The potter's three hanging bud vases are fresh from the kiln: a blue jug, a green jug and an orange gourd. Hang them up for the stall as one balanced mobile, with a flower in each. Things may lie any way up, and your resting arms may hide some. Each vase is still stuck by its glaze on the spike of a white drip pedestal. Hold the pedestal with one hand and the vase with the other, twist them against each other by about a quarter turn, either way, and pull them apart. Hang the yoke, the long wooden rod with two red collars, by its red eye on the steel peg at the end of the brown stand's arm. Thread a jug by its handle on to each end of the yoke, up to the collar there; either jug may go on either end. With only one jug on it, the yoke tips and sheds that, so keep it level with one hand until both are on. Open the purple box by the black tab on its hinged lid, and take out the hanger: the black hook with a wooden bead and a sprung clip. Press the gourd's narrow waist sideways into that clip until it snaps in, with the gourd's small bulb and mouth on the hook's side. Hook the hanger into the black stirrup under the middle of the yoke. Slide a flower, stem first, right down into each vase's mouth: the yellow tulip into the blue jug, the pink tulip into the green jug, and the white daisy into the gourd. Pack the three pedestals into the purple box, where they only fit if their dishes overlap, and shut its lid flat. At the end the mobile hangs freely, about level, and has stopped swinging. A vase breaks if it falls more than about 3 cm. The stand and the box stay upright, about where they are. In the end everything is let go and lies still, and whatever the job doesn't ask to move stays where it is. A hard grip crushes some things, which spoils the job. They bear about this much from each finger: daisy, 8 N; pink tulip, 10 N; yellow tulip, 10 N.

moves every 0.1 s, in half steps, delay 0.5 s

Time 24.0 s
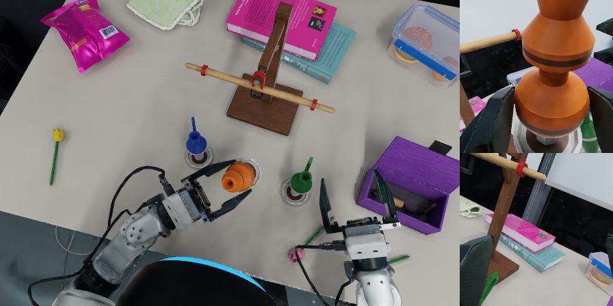C568 R543623287477479595592462514075e539646201 L506623288587475543548527417046e434648235

R468512490499488490500 L499494498
R470512489500490492500 L499494498
R468512490500490492500 L499494498
R473512493498492492500 L499494498
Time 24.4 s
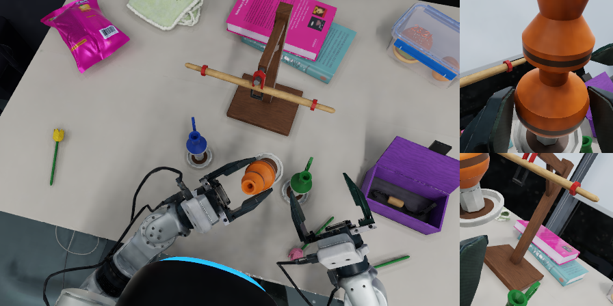C568 R531624284461481590584453527079e539645199 L512618286586468539549532419046e440650238

R480510493498492494500 L499496498
R482510494499494496500
R484510494499494496500
R484512494497494497500
